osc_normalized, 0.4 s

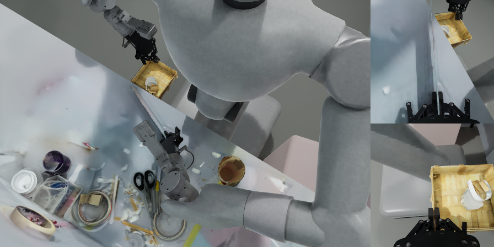R -65 -263 -45, 3 70 -71, 100 -3 1, 2. L 163 -78 16, -52 -53 -67, -85 42 33, 2. Camera 356 102 952, -26 -15 -95, -50 86 0

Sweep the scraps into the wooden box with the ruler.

[-0.033, -0.051, -0.002, 0.000, 0.000, 0.000, 1.00, 0.116, 0.047, -0.006, 0.005, 0.020, -0.005, 1.00]
